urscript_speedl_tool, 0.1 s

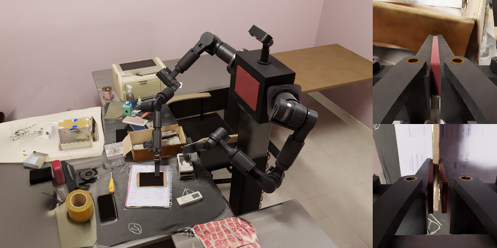R -150 1221 1338, 1 70 -71, 0 71 70, 5. L -24 1219 1535, -39 62 68, 87 1 49, 0. Camera 1282, 0 56 83, 100 0 0

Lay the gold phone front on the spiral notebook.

speedl(in_tool([0.002, 0.006, 0.007, 0.00, 0.00, 0.00]), a=5) # right
rq_move(255) # right
speedl(in_tool([0.000, 0.000, 0.000, 0.00, 0.00, 0.00]), a=5) # left
rq_move(255) # left
